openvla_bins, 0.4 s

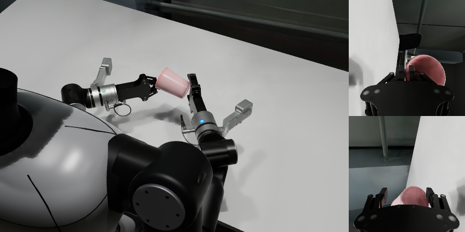R 47 -80 937, -18 -65 74, 2 75 67, 67. L -39 -94 988, 95 -21 24, 5 -64 -76, 7. Camera 869, 0 -59 -81

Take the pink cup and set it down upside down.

122 133 123 126 107 140 255 123 125 133 108 133 109 0
